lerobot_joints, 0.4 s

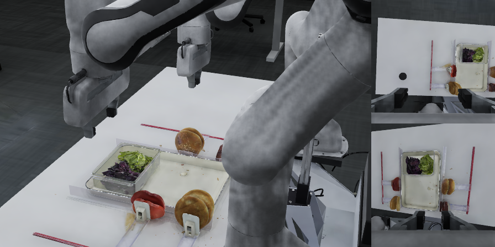R joints 19 -31 11 -166 21 133 56, 277 -128 267, -7 15 -99, 3 -99 -15, 27. L joints 0 -39 1 -160 0 120 45, 324 305 345, 0 -1 -100, 1 -100 1, 78. Camera -132 1064 787, 30 -84 -46, -94 -34 0
{"right_j1.pos": 19.0, "right_j2.pos": -31.3, "right_j3.pos": 10.8, "right_j4.pos": -165.8, "right_j5.pos": 20.8, "right_j6.pos": 133.4, "right_j7.pos": 56.3, "right_grip.pos": 34, "left_j1.pos": 0.2, "left_j2.pos": -39.3, "left_j3.pos": 1.0, "left_j4.pos": -159.8, "left_j5.pos": 0.0, "left_j6.pos": 120.4, "left_j7.pos": 45.3, "left_grip.pos": 99}

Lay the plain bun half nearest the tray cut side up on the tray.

{"right_j1.pos": 27.5, "right_j2.pos": -19.0, "right_j3.pos": 13.6, "right_j4.pos": -163.9, "right_j5.pos": 32.9, "right_j6.pos": 143.1, "right_j7.pos": 56.5, "right_grip.pos": 37, "left_j1.pos": 0.2, "left_j2.pos": -39.3, "left_j3.pos": 1.0, "left_j4.pos": -159.8, "left_j5.pos": 0.0, "left_j6.pos": 120.4, "left_j7.pos": 45.3, "left_grip.pos": 100}
